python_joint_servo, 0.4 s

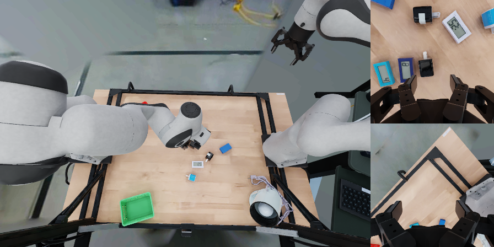R joints -37 -53 -27 -149 -22 99 38, 296 -375 397, 0 0 -100, -70 -71 0, 85. L joints -62 28 59 -142 -51 148 30, 22 -2 91, -1 -3 -100, -80 59 -1, 55. Camera -258 30 930, 41 -1 -91, 2 -100 2
right.servo_j([-0.654, -0.925, -0.471, -2.603, -0.380, 1.721, 0.670])
right.gripper.move(0.085)
left.servo_j([-1.087, 0.486, 1.023, -2.472, -0.886, 2.589, 0.529])
left.gripper.move(0.055)

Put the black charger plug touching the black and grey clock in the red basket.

left.servo_j([-1.027, 0.549, 0.954, -2.414, -0.884, 2.565, 0.565])
